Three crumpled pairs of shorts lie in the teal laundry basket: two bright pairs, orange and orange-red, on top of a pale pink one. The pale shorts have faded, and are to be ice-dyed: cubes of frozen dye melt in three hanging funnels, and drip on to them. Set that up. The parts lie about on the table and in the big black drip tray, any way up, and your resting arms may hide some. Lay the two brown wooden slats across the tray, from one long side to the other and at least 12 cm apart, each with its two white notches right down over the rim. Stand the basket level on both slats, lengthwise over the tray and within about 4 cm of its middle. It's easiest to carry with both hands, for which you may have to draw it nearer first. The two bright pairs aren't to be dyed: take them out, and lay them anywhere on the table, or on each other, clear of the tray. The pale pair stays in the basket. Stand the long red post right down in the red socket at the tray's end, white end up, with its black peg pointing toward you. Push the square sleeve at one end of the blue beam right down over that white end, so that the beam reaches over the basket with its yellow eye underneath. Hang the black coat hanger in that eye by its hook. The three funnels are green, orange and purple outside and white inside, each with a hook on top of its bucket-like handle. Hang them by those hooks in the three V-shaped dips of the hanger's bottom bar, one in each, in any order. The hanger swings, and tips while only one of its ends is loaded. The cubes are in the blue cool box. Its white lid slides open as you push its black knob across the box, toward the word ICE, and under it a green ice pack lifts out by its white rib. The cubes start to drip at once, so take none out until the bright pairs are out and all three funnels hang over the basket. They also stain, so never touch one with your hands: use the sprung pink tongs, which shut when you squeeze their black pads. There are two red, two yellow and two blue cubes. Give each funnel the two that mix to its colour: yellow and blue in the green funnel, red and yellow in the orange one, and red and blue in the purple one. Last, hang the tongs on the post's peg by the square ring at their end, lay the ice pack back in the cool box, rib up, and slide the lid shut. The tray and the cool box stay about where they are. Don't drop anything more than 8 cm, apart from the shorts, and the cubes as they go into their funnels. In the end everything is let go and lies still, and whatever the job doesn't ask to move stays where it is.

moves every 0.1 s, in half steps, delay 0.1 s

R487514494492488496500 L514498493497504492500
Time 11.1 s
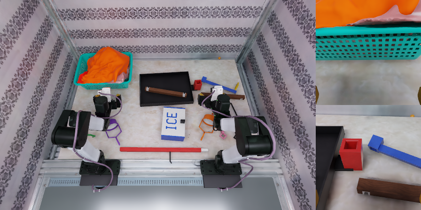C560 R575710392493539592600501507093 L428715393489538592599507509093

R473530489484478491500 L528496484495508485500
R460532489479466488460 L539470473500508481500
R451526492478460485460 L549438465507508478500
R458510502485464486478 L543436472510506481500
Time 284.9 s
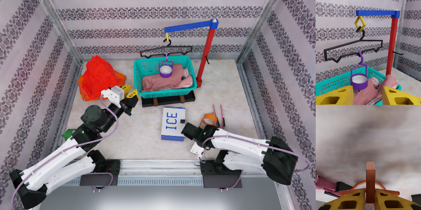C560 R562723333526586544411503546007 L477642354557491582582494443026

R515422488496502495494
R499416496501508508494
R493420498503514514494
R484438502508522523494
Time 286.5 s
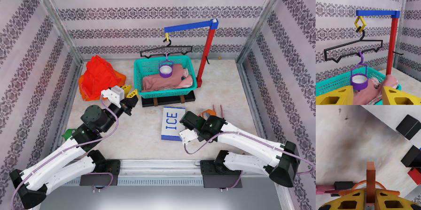C560 R548701340505587550454458578007 L477642354557491582582494443026

R446414532512538557494
R450408533512538557494
R452404532512538557494
R458400532513538559494
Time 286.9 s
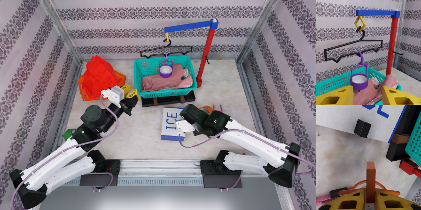C560 R542689344495583556478445580007 L477642354557491582582494443026

R462398530513538559494
R466398531510536558494
R469398532510536558494
R472398533510536558494
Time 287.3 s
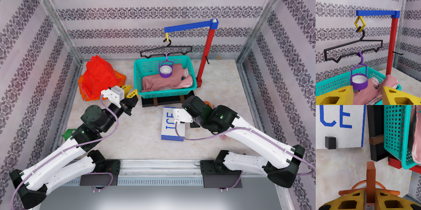C560 R539677348487578562502438579007 L477642354557491582582494443026

R474400535508536559494
R475400537509536561494
R476398540509536561494
R475400543509536561494
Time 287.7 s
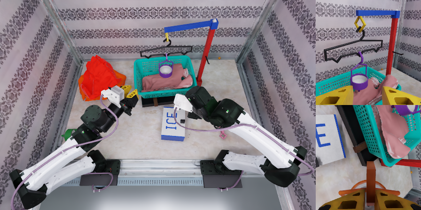C560 R537664354483571568532439572007 L477642354557491582582494443026

R474400547509536561494
R474404552508536563494
R475406556508536563494
R475408562510538564494
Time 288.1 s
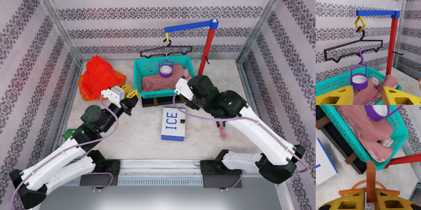C560 R537655360482567572554445564007 L477642354557491582582494443026

R472408565510536564494
R473410573513536566494
R473410580513536566494
R475414585515536565494
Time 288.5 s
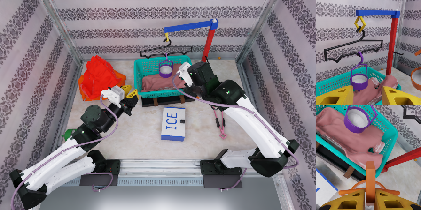C560 R536647371485564576577460549007 L477642354557491582582494443026

R476418587515536565494
R480426592516534562494
R483430595518534562494
R486442598518532557494
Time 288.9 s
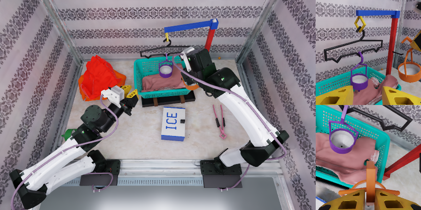C560 R536643384489561579592476532007 L477642354557491582582494443026

R487448600519530555494
R488462591519524548494
R487470583519518542494
R485482565518510534494
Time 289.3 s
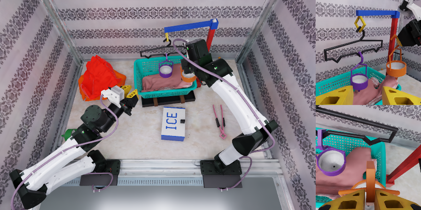C560 R537645395493559580598487518007 L477642354557491582582494443026

R483494555518504527494
R481510547517500524494
R481516543516500520494
R482500538517498519494
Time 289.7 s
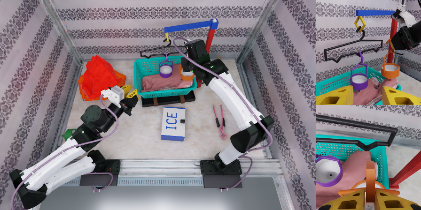C560 R538653401494560580599492513007 L477642354557491582582494443026

R481486536520498520494
R480482535520498520494
R482482532519498519494
R482476528519498517494
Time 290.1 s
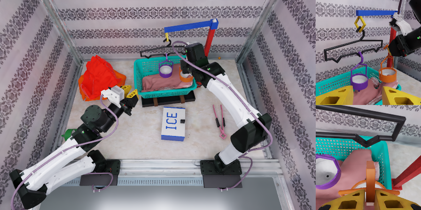C560 R538657404494559581599493513007 L477642354557491582582494443026

R482474526517498517494
R482476526516498515494
R483482525516498515494
R483488525514498514494
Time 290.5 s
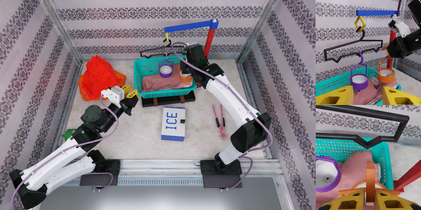C560 R538658405493557582599494513007 L477642354557491582582494443026

R485488524514498514494
R483478525516498515494
R483476523516496515494
R484472521516496515494
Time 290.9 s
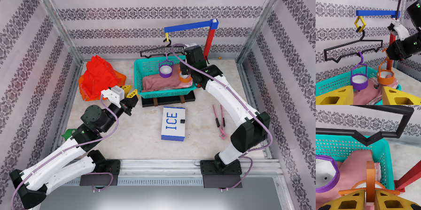C560 R538661405493558581599494513007 L477642354557491582582494443026

R484470521514496514494
R485468518514498514494
R483466519515498514494
R485468518515498512494
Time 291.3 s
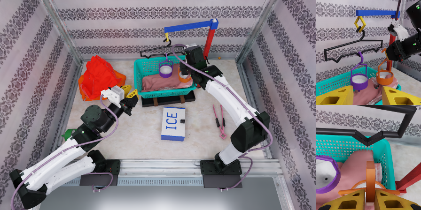C560 R538661406492557582599495513007 L477642354557491582582494443026

R488472515512498511494
R493480511507500508494
R496486506504500505494
R497492503
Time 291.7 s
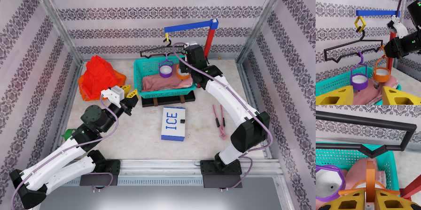C560 R536658408489553584599499514007 L477642354557491582582494443026

R499492503
R499494503
R500494500
R500492500
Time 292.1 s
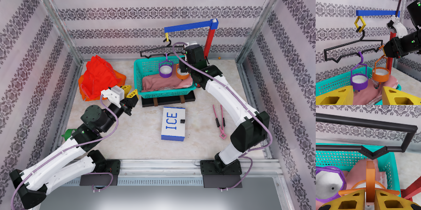C560 R536658408489553584599499514007 L477642354557491582582494443026

R500492500
R502496499
hold
R501504497
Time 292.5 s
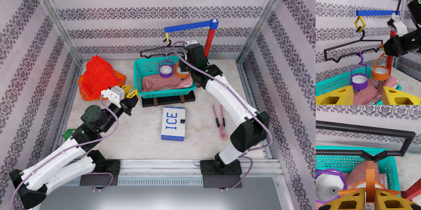C560 R536657408488551585599500514007 L477642354557491582582494443026

R501504497
R501504497
R501504497
R501504497
R501504497
R501504497
R501504508502498499494
R500502517
R499504526
R495502534
R491494535504496499494
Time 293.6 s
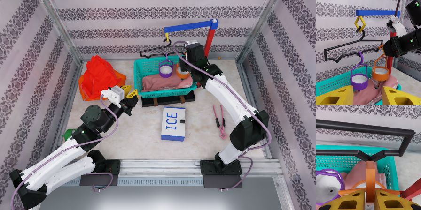C560 R536659410489553584599499513007 L477642354557491582582494443026

R491486535506496498494
R491482535506496500494
R494482536506498500494
R495488527506498498494
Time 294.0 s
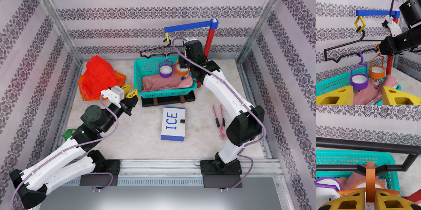C560 R536658415489552585599500513007 L477642354557491582582494443026

R495492517
R496492508
R496490508
R496502506504496499494
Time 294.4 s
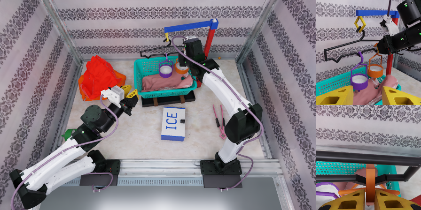C560 R536658417489552585599500512007 L477642354557491582582494443026

R497514503506496498494
R497526503
R497540499
R492534496
R488522496
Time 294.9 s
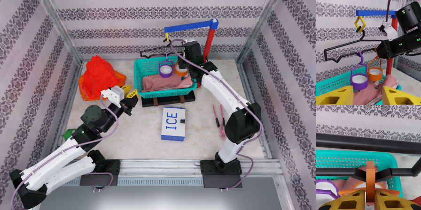C560 R535664417489553584599500513007 L477642354557491582582494443026

R483512495
R485516493
R483518489
R488514491
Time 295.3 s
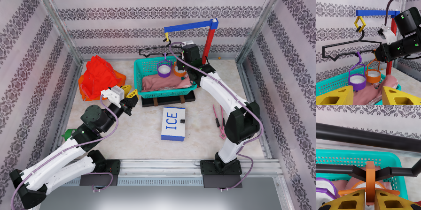C560 R533666418488551585599500514007 L477642354557491582582494443026

R489514493
R489514493
R487518494
R485520493
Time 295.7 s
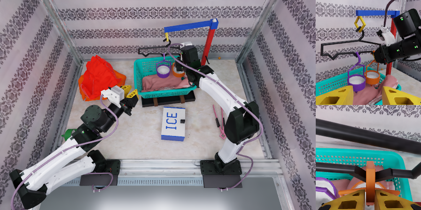C560 R532667417487551585599500515007 L477642354557491582582494443026

R490516495
R494516496
R497516497
R499518496
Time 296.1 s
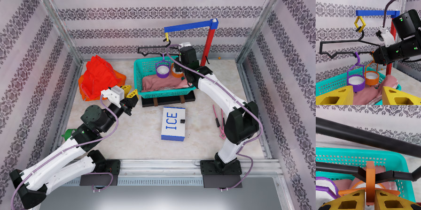C560 R531667417487550586599500515007 L477642354557491582582494443026

R499518496
R497518497
R497514497
R497506499
hold
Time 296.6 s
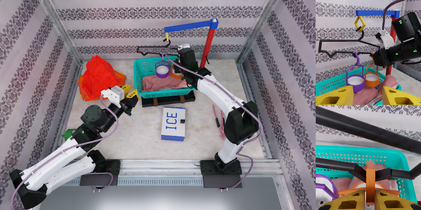C560 R530668416488550586599499514007 L477642354557491582582494443026

hold
hold
hold
hold
